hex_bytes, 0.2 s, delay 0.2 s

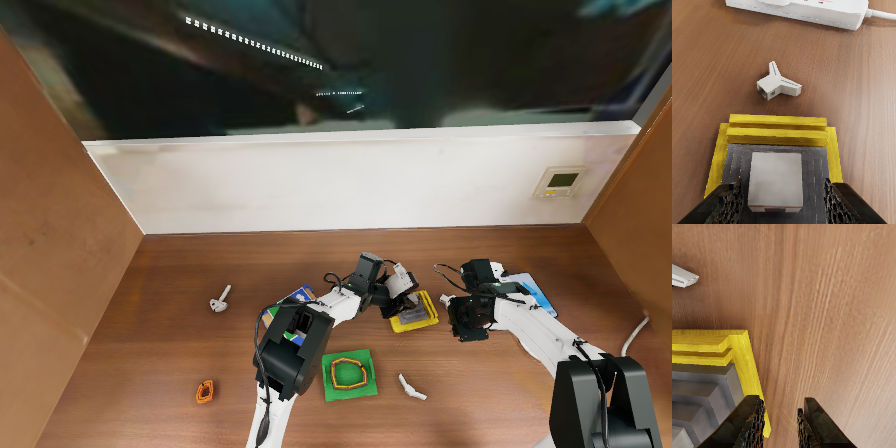R 280 790 383, -12 96 23, 10 25 -96, 15. L 179 797 467, 83 52 17, 21 -2 -98, 36. Camera 882, -2 72 69, 100 3 0

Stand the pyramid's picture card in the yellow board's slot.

76B7228028B0744725D6478E7F46B68467247AFFFF
